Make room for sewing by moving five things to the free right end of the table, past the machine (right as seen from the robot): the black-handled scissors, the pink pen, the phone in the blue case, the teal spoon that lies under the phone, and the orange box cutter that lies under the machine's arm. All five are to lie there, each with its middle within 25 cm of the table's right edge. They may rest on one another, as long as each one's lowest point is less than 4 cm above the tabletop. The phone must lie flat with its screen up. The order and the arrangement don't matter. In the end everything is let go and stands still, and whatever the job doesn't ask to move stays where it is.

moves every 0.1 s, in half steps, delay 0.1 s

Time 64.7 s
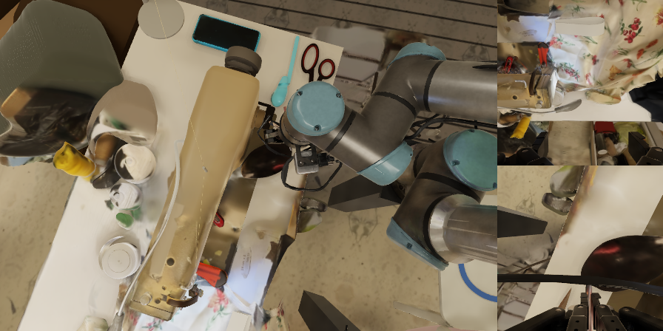C580 R525693307500599514400501496007 L474600183454587516470502405088

R568524630516566502494
R553516590512548500494
R534510555508530500494
R519506529504516500494
R508502514502508500494
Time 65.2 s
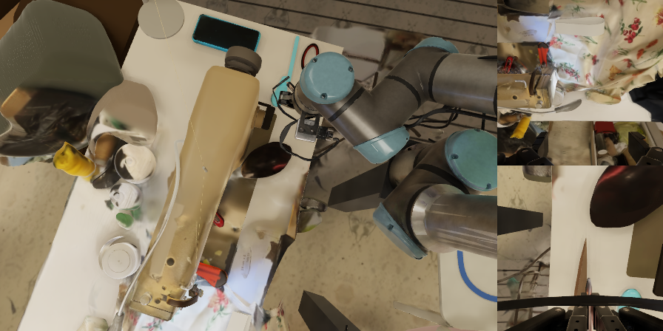C580 R533696322505598520403500523007 L474600183454587516470502405088

R504502508
R502500504
hold
hold
hold
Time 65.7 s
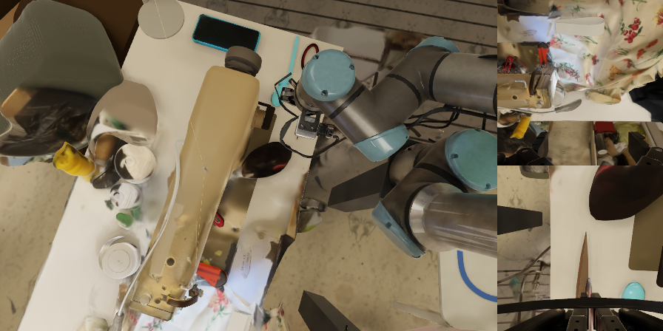C580 R534696323505598520403500525007 L474600183454587516470502405088

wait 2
R492508504492500502494
R486516508484500504494
R478522515476500507494
R473526519472500507494
R473530519470500507494
R473532519470500507494
R478536515476500507494
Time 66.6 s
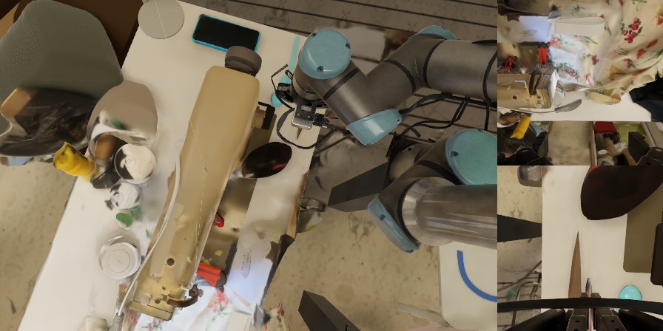C580 R530700326502600507403500525007 L474600183454587516470502405088

R482540513482500505494
R488534508490500504494
R492530506
R494520504
R498514500
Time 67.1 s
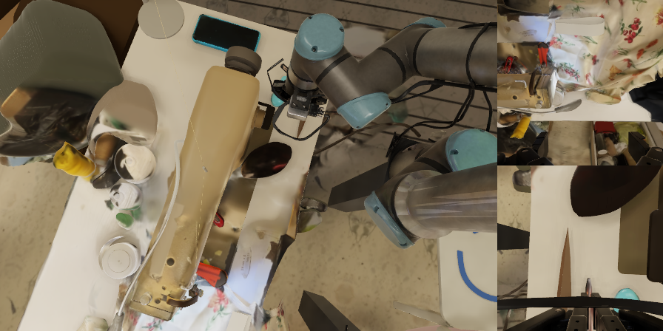C580 R528705327500600500403500525007 L474600183454587516470502405088

R500508500500500500514
R500504500500500500511
R500502500500500500511
R500500500500500500511
R500488498
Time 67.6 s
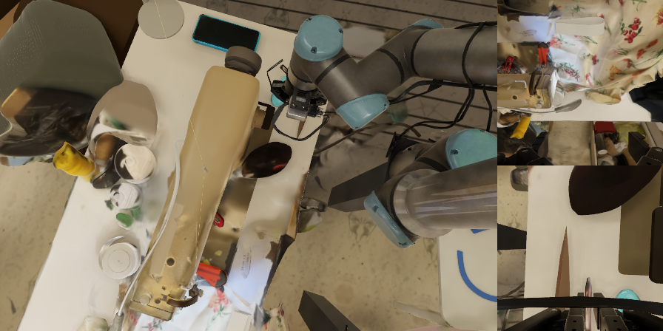C580 R528706327500600500403500525018 L474600183454587516470502405088

R502476496502498500500
R506470490510490498500
R508464484518484495500
R511466478526476495500
R515468472532472493500
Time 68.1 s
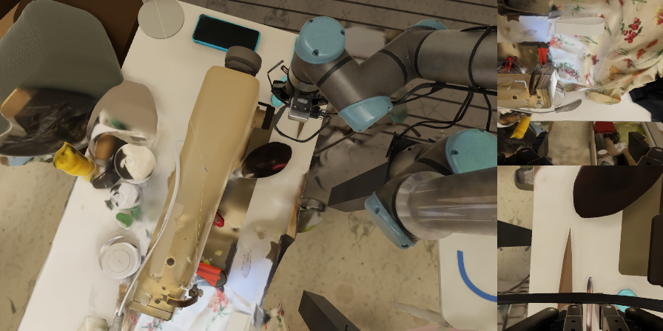C580 R529703326501600505402500521017 L474600183454587516470502405088

R517468469534470493532
R517470469536470493532
R517470467536470493532
R517470467538468493532
R519470467538468493520
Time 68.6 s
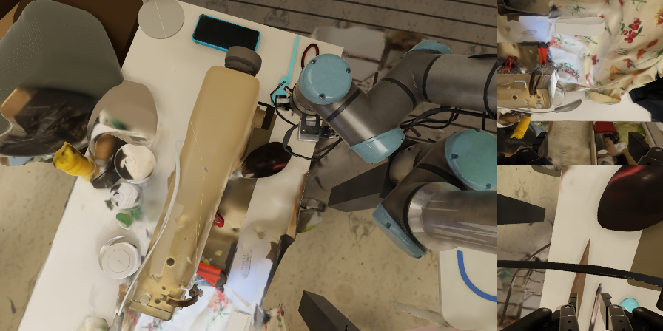C580 R532698321503597523400502506043 L474600183454587516470502405088

R519470467538468493506
R519470467538468493500
R517468467536468493500
R517468467536468493500
R517468467536468493500
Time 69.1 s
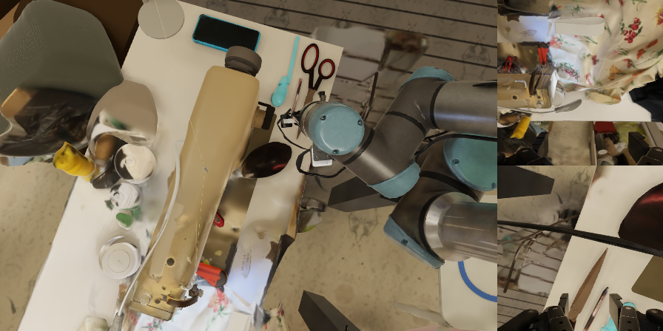C580 R535694316501591542401506489049 L474600183454587516470502405088

R517468465536468493500
R517470465538468493500
R517470465538468493500
R517470465538468493500
R513476474528476495500
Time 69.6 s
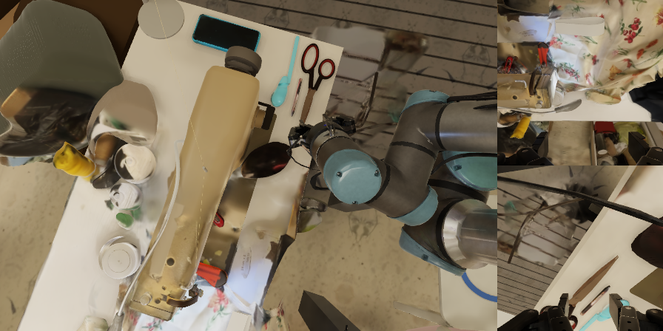C580 R537690311496581558404513475049 L474600183454587516470502405088

R509484482518484497500
R506490490510490498500
R502494496506496500500
hold
hold
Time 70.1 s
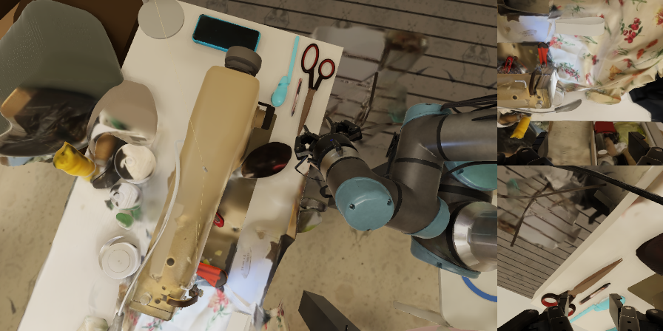C580 R538688309493577564406517470049 L474600183454587516470502405088

hold
hold
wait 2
R482502491496494500500
R431502460490482500500
R357506408482462501500
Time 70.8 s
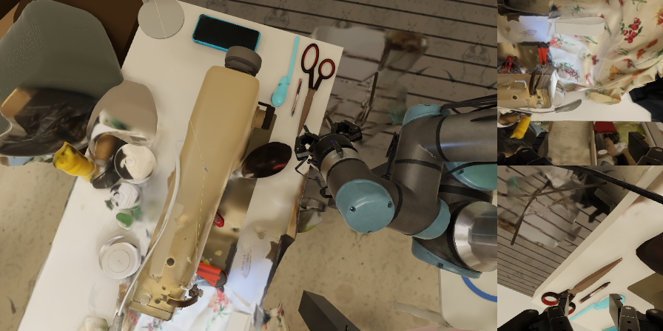C580 R537688308492577564407517469049 L474600183454587516470502405088

R285514334472440499500
R311514350476446499500
R281524280470434497500
R341520325478450497500
R322534251472438495500
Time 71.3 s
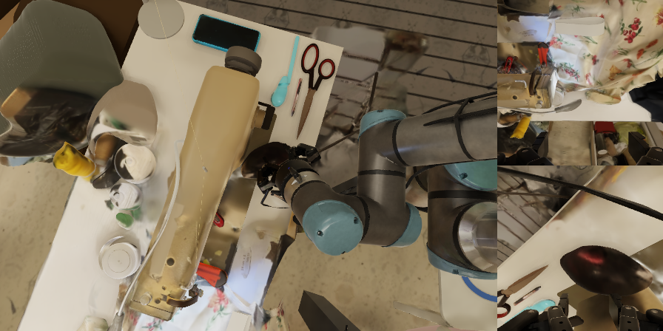C580 R509690286477584549419511442049 L474600183454587516470502405088

R370528302480452497500
R364542232474440493500
R404534289480454495500
R408546239478446493500
R438536302484460494500
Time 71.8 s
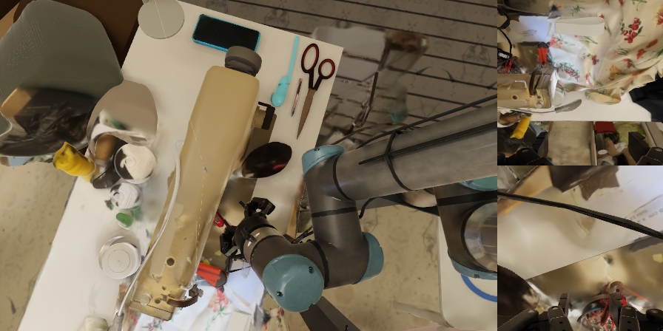C580 R489695252468589531438505422049 L474600183454587516470502405088

R447540281482458493500
R464536313486464492500
R478526361490474494500
R487518408494482496500
R495510450496490498500
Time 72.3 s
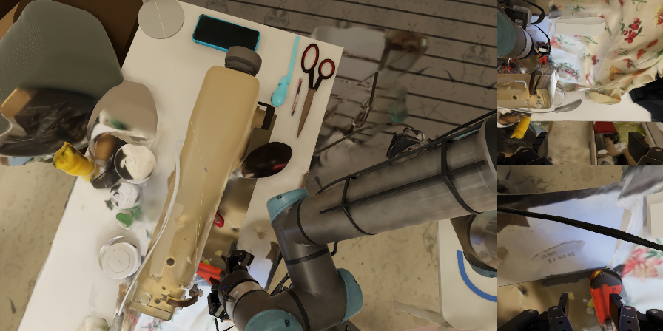C580 R483700225466592518454501411049 L474600183454587516470502405088

R497504474
R498502488
R498500494
hold
hold
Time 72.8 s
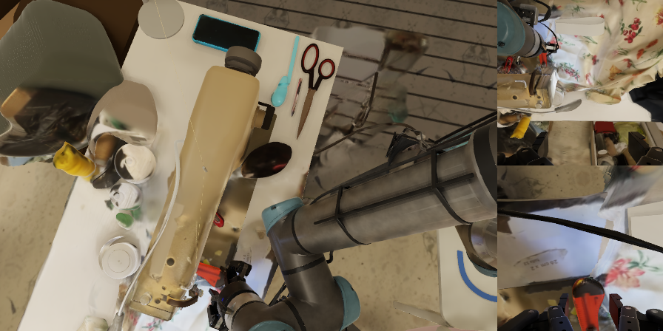C580 R482701222466593517456500410049 L474600183454587516470502405088

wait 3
R498508504
R494514504
R494520506
R492524506
R492524506
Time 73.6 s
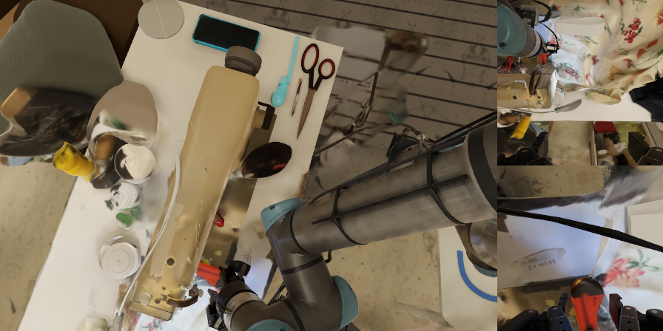C580 R482702222466593516456500410049 L474600183454587516470502405088

R492524506
R494522506
R494520504
R496516504500500500460
R498510502500500500460
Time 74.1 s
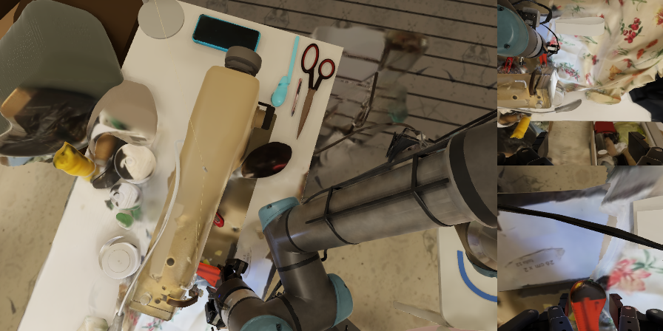C580 R480705222466593516456500410049 L474600183454587516470502405088

R498506502500500500460
R500504502
R500504502500500498460
R502504502500500498460
R502504502500500498460
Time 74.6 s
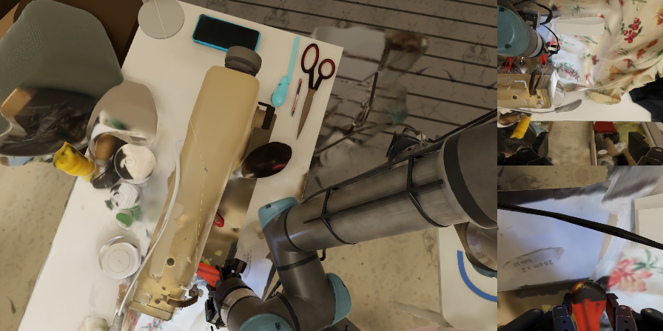C580 R480705222466593516456499410042 L474600183454587516470502405088

R502504502
R502504502
R502504502
R502504502
R508494498
R514486496
R524482491
R532476485
R538476483
R540476483
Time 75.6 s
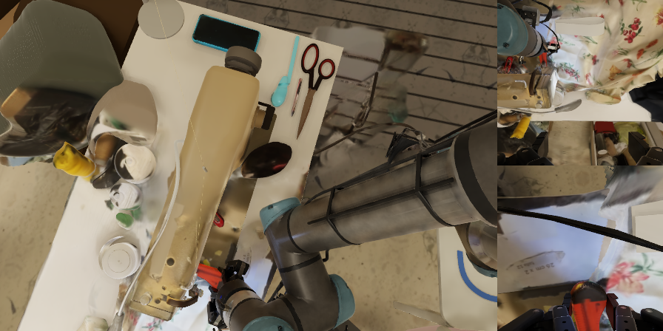C580 R483703221467593516456500410042 L474600183454587516470502405088

R542476483
R542478483
R542478485
R542476485500498500490
R538476497500490500490
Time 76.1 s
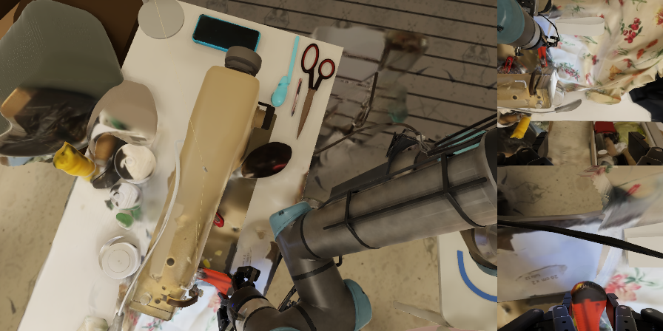C580 R488700219467593516456500410042 L474600183454587516470502405088

R536476509498482498490
R531478521496472498490
R527478529496468498490
R525478535494464498490
R523480537494464496490
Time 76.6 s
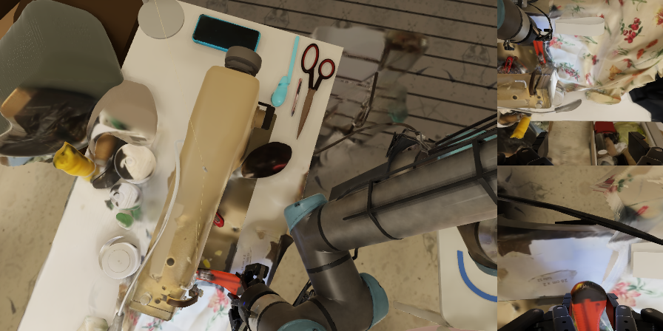C580 R493697221466593511467499406042 L474600183454587516470502405088

R523480537494462496490
R523480537494462496490
R523480537494462496490
R523480537494462498490
R523480539494462498490
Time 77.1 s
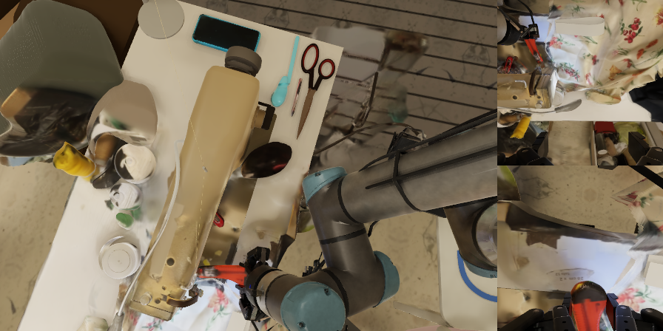C580 R496694226467594501486496401042 L474600183454587516470502405088

R523480539494462498490
R523480539494462496490
R523480539496462496490
R523480537496462496490
R523480537496464496490
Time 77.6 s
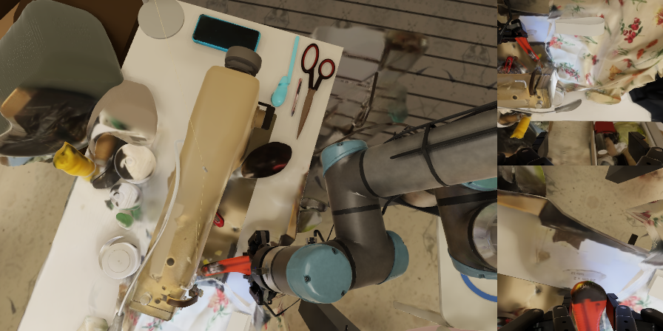C580 R499691232469595492506493400042 L474600183454587516470502405088

R519484529496472498490
R519486527496474498490
R517488526496474498490
R517488524496476498490
R517488524496476498490
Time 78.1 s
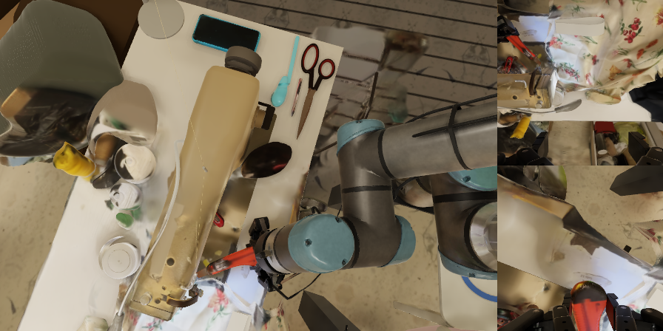C580 R502688236472595485521491403042 L474600183454587516470502405088

R515488522496478498490
R515490522496480498490
R513492520496482498490
R513492518498484498490
R512492516498484498490
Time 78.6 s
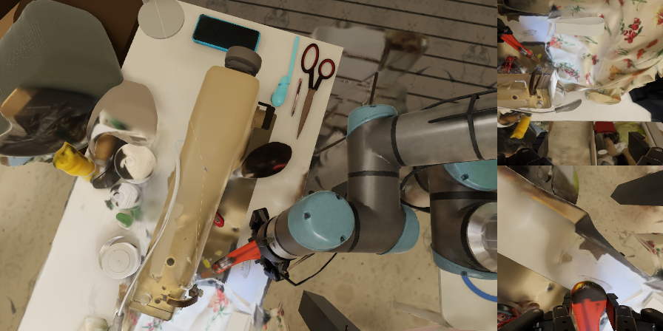C580 R504686239474595480532489406042 L474600183454587516470502405088

R510494516498486498490
R510494514498486498490
R510494514498488498490
R508494512498490498490
R508496510498492498490
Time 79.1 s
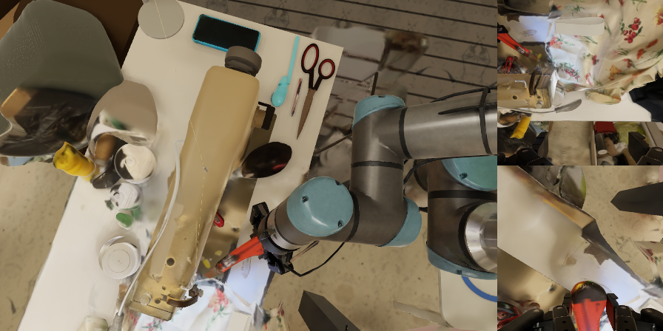C580 R505685242477595477539488409042 L474600183454587516470502405088

R506496508498492498490
R504496508498492500490
R504496508500492500490
R504494508500494500490
R504496508500494500490
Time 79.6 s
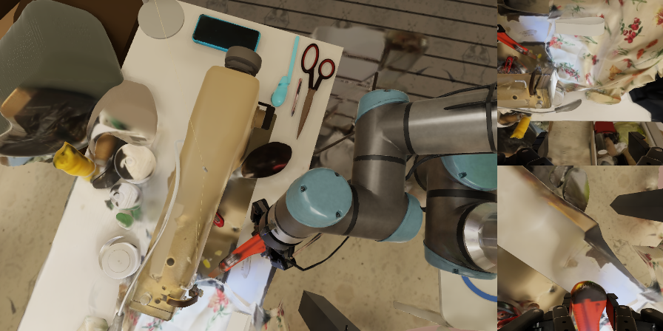C580 R506685243478595476542487410042 L474600183454587516470502405088

R504496506500494500490
R504496506498494500490
R504496506498494500490
R504496508498494498490
R504496508498494498490
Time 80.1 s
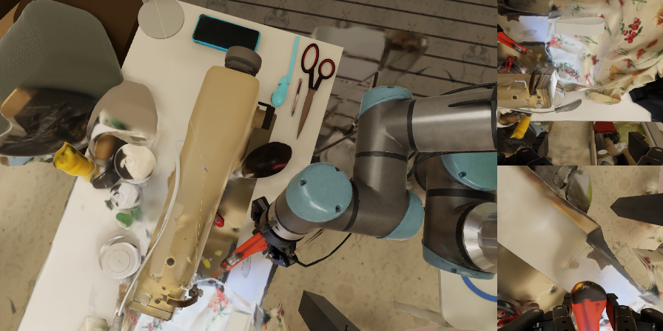C580 R507685244479594475545486412042 L474600183454587516470502405088

R504496508500494498490
R502494506500494500490
R502496504
R502496504
R500498502
